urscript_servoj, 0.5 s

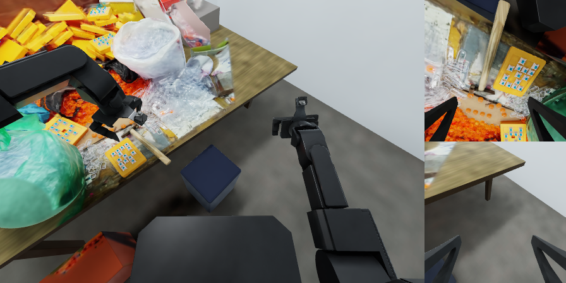R joints -6 9 1 -85 -1 0 35, 608 -271 71, 83 -9 -55, -1 -99 14, 99. L joints 59 -45 -72 78 20 -79 -39, 535 291 125, -1 0 -100, -92 40 1, 99. Torso joints 200. Base. Camera 221 27 584, 49 -2 -87, -1 -100 2
servoj([-0.1027, 0.1544, 0.0089, -1.4920, -0.0144, -0.0040, 0.6089]) # right
rq_move(2) # right
servoj([1.0288, -0.7897, -1.2581, 1.3641, 0.3561, -1.3711, -0.6878]) # left
rq_move(2) # left
set_torso([0.200])
set_base([0.000, 0.000, 0.0000])

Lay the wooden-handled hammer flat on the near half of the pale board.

servoj([1.0466, -0.7559, -1.3320, 1.3620, -0.1056, -1.3361, -0.2022]) # left
rq_move(114) # left
set_base([0.000, 0.000, -0.0004])
